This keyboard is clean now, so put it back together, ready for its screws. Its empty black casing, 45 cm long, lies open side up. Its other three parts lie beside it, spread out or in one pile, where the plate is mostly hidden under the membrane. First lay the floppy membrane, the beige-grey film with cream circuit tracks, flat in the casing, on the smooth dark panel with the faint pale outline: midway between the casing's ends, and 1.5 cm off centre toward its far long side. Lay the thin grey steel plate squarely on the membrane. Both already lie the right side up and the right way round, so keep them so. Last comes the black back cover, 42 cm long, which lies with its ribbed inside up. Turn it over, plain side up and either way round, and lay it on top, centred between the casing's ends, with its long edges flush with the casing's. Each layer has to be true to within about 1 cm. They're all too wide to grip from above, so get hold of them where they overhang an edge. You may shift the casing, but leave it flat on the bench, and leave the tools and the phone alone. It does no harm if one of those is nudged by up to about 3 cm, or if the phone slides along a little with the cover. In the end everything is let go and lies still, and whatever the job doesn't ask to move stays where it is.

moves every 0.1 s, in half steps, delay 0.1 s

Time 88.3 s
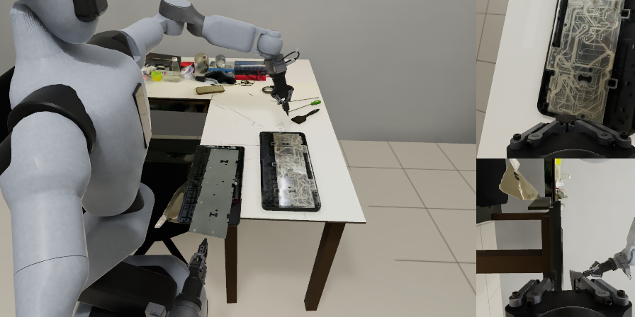C538 R476687392515501599497400501020e453612275 L555665527530595492406528480000e443572536

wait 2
R503500516
R506500534503500501500
R506494542
R506496536
R507498527
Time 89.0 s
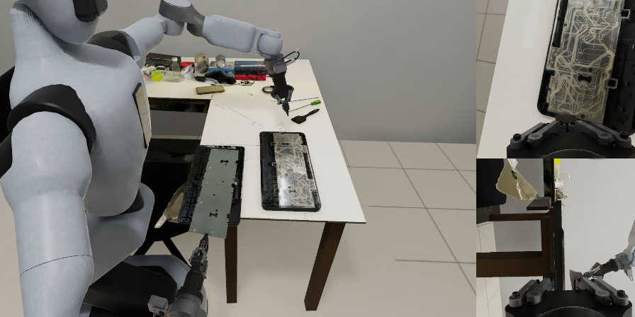C538 R477687397515500599498400501020e454614276 L555665527530595491406528480000e443572536

R504496518
R503496514
R503498516
R505496520
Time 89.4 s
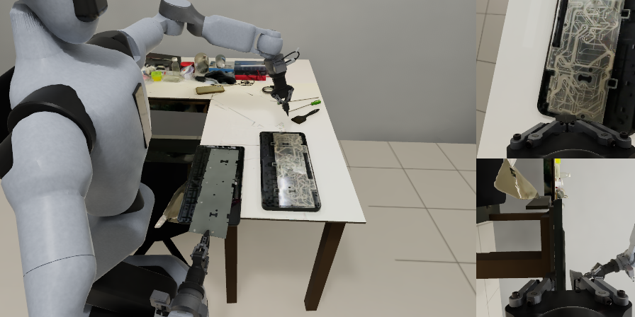C538 R477687400515500599498400501020e455615277 L555665527530595491406528480000e443572536

R504496518
R504496518
R505498515
R503496509500502500479
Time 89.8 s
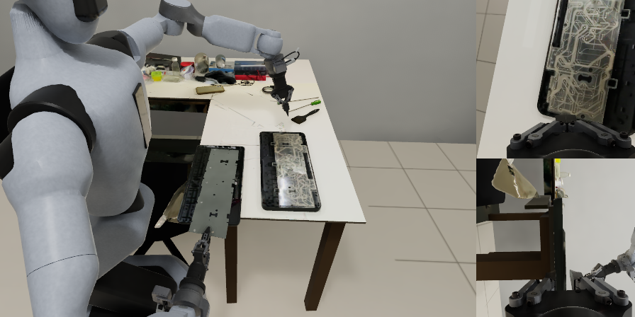C538 R478687403515500599498400501020e456616278 L555665527530595491406528480000e443572536

R503498503500502500479
R501496502502500499487
hold
hold
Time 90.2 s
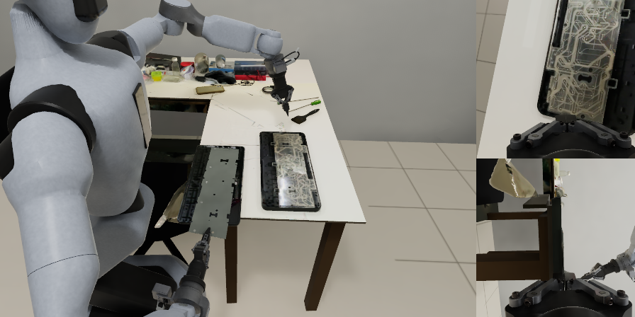C538 R478686404516500599498400500002e456616278 L555665527530595491406528480000e443572536

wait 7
R500470500
R500442500
R508424506
R515424514
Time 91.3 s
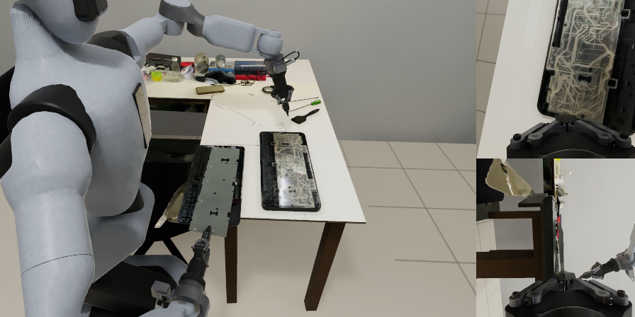C538 R478682403516502599498400502002e455613276 L555665527530595491406528480000e443572536

R540442522
R559458528
R541474521
R543484519
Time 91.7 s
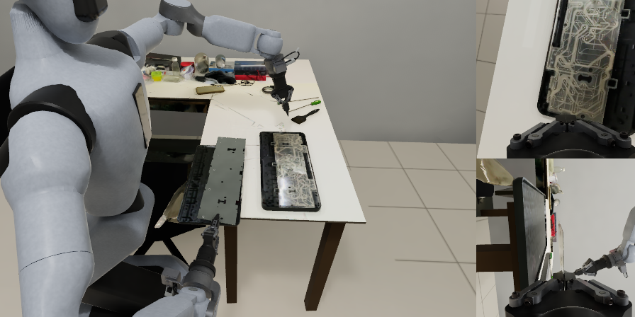C538 R486673407516501599498400501002e457609275 L555665527530595491406528480000e443572536

R555494523501498502498
R565490528
R567490527e522518522
R567492527502498499498e523520524
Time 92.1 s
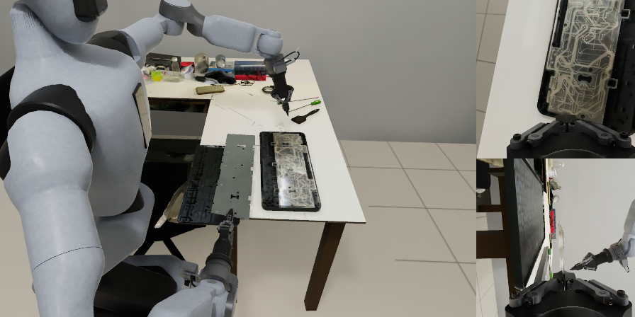C538 R496673411515501599498400501002e462611279 L555665527530595491406528480000e443572536

R566490524
R566492524
R569494527
R564490526502498499498
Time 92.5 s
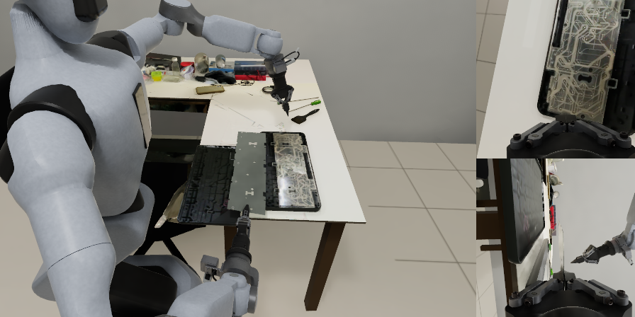C538 R509673416514501599499400501002e467615284 L555665527530595491406528480000e443572536

R566490526
R571492526
R566490526
R566490526
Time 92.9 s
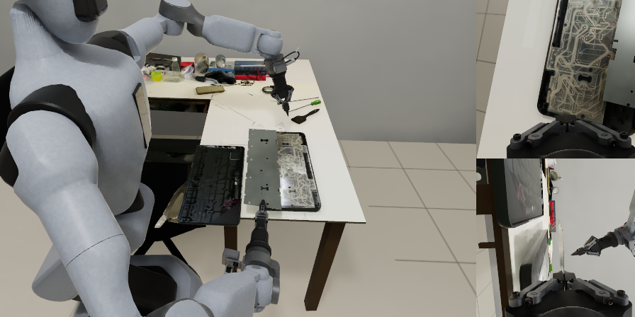C538 R521673421513501599499400501002e474617291 L555665527530595491406528480000e443572536

R571492526501498497498
R566490526
R570490524e525514542 L500516500
R571492526e527514548 L502532499
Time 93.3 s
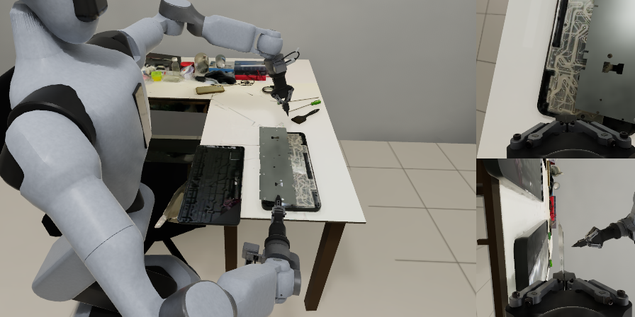C538 R534673426512501599498400501002e480619299 L556665527530595492406528480000e443573536

R561492523 L497536499
R555498519502500499498 L496542501498502501500
R555504517 L496546501
R539500514500500500498 L492536503
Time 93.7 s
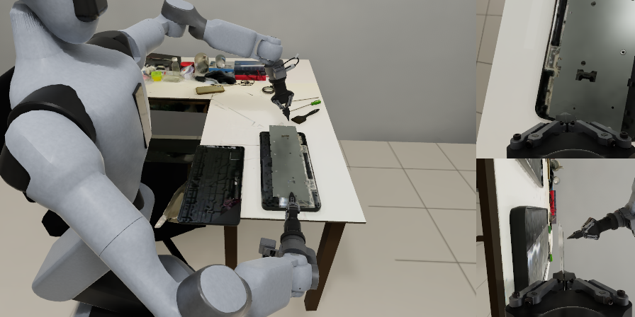C538 R545674431511501599498400501002e485621307 L556672527531595491406529481000e445574536

R524506507 L494532500
R516510503 L500532500
R510514505500500500499e514496521 L496536501
R503510503e513490512 L496522501
